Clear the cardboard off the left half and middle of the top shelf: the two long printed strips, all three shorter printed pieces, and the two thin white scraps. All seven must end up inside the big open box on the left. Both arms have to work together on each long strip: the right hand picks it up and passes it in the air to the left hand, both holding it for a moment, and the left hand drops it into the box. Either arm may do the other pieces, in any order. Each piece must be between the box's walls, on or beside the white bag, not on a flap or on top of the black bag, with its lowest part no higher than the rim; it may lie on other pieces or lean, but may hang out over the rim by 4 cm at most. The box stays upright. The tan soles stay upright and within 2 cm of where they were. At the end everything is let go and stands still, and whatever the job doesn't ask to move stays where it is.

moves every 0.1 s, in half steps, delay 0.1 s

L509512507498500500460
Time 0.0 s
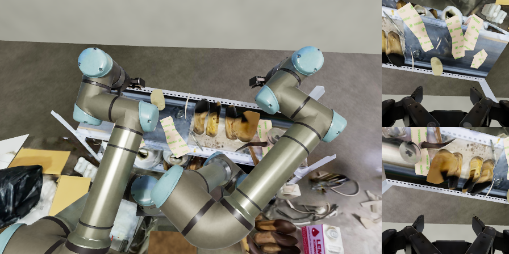C562 R577667390499588547400499498088 L439665384499588548400500498087

L516522514496500500460
L538550532490502501460
L551568542488504499476
L569592556484504500492
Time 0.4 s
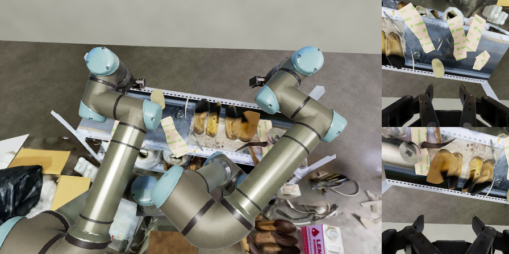C562 R577667390499588547400499498088 L444673389499590543400499499045

L576600561482504500500
L583608567480504500500
L580608565480504500500
L580608565480504500500
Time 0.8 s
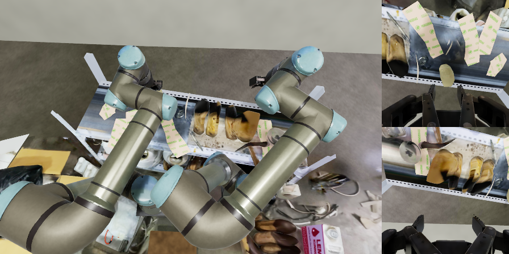C562 R577667390499588547400499498088 L458692401500595532400499501044

L582608565480504500500
L583606567480504500500
L583606567480504500500
L583606567480504500500
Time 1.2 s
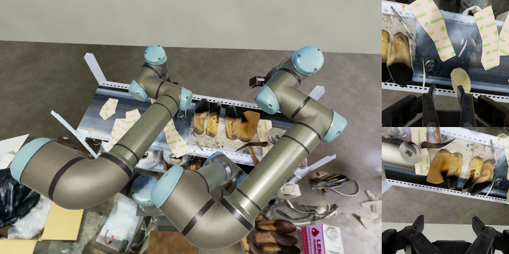C562 R577667390499588547400499498088 L473712413500598519400499504044

L583606567480504500500
L582606565480504500500
L580608565480504500500
L569614556484504500500
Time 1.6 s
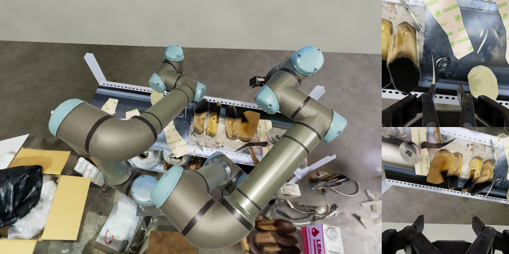C562 R577667390499588547400499498088 L488732424500600506400499506044

L558620547488504499500
L536612528492502499500
L522600515
L509570505
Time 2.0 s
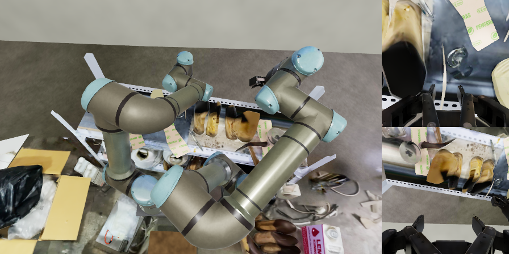C562 R577667390499588547400499498088 L496752431500600500400500508044

L502550502
L502522500
L502510500
hold
